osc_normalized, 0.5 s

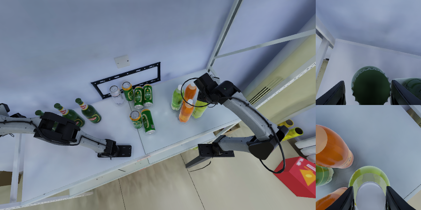R 245 -219 256, 52 -18 -83, -29 -96 2, 34. L 116 756 244, 56 36 -75, 56 -83 1, 47. Camera -171 50 929, 47 -1 -88, -1 -100 0

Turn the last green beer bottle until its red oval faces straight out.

[0.006, 0.049, 0.014, 0.030, -0.023, 0.543, 0.49, -0.023, 0.067, 0.018, 0.051, 0.027, 0.176, 0.36]
